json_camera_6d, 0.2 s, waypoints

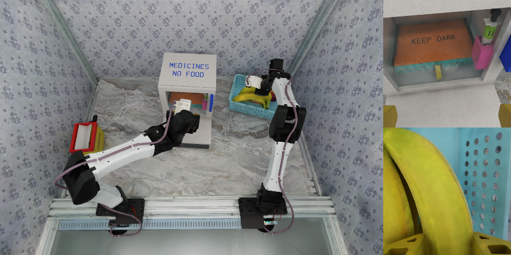R 353 -212 1124, -13 -4 99, 22 -98 -1, 30. L -27 -54 871, 18 -51 84, 98 16 -11, 74. Camera 978, 0 -50 -86
{"right": {"position": [0.353, -0.212, 1.124], "rotation": [-0.967, -0.217, -0.133, 0.221, -0.975, -0.013], "gripper": 0.030}, "left": {"position": [-0.027, -0.054, 0.871], "rotation": [0.084, -0.847, -0.525, 0.981, 0.163, -0.106], "gripper": 0.074}}

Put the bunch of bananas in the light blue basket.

{"right": {"position": [0.353, -0.212, 1.124], "rotation": [-0.967, -0.217, -0.133, 0.221, -0.975, -0.013], "gripper": 0.052}, "left": {"position": [-0.027, -0.054, 0.871], "rotation": [0.084, -0.847, -0.525, 0.981, 0.163, -0.106], "gripper": 0.074}}
